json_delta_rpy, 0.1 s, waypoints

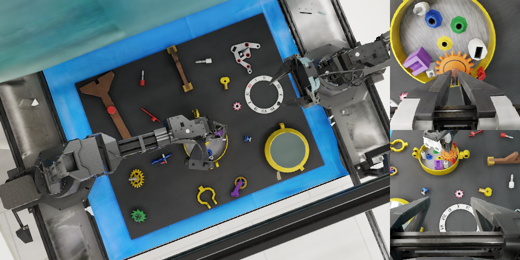R -4 -247 204, -1 82 -57, 100 2 0, 56. L -25 -7 64, 0 -1 -100, 44 90 -1, 7. Camera -108 43 1361, 7 -2 -100, -35 -94 0

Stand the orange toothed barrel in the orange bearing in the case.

{"right": {"position": {"x": 0.0, "y": 0.2, "z": 0.6}, "rotation": {"roll": -0.2, "pitch": 0.1, "yaw": 0.0}}, "left": {"position": {"x": -0.2, "y": 1.5, "z": -8.4}, "rotation": {"roll": 0.5, "pitch": 0.0, "yaw": 0.1}, "grip": 0.00}}
